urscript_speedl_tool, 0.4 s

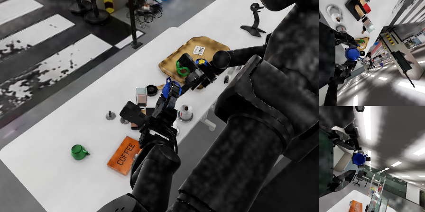R 81 635 586, -57 -38 -73, -51 86 -5, 79. L 34 600 538, 17 16 97, 51 -86 5, 60. Camera 918, 0 79 62, 100 0 0

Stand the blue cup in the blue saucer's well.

speedl(in_tool([0.009, 0.001, 0.090, 0.00, 0.00, -0.01]), a=5) # right
rq_move(48) # right
speedl(in_tool([0.001, 0.000, 0.000, 0.00, 0.00, 0.00]), a=5) # left
rq_move(206) # left
